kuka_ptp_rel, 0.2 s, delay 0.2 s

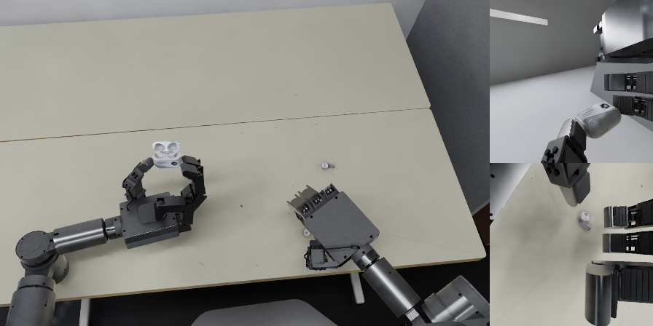R joints -125 91 -140 128 119 18 19, 337 -132 49, 14 8 -99, -99 4 -14, 28, tips -60 -71 133, -64 -105 129, -40 -122 128, -6 -90 63. L joints -95 -76 -87 74 -102 -81 82, 452 149 190, 58 -7 81, -24 -97 9, 44, tips -57 84 127, -69 144 128, -37 150 126, -11 105 32. Camera 58 47 887, 48 -6 -88, -12 -99 0

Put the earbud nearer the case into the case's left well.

R: PTP_REL {A1 -0.24, A2 3.82, A3 -1.06, A4 0.44, A5 -0.52, A6 6.70, A7 -2.44}
R: GRIP(30.3)
L: GRIP(42.5)
